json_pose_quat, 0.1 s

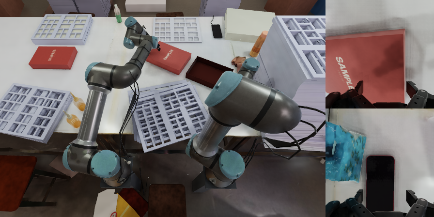R 435 -407 67, 0 -1 -100, -6 100 -1, 87. L 922 90 54, 16 -51 -85, 60 73 -33, 87. Camera -171 19 984, 51 1 -86, 1 -100 -1
{"right": {"position": [0.435, -0.407, 0.067], "rotation": [0.001, 0.032, -0.999, 0.003], "gripper": 0.087}, "left": {"position": [0.922, 0.090, 0.054], "rotation": [0.157, 0.286, 0.917, -0.228], "gripper": 0.087}}

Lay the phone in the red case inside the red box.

{"right": {"position": [0.439, -0.406, 0.068], "gripper": 0.088}, "left": {"gripper": 0.088}}
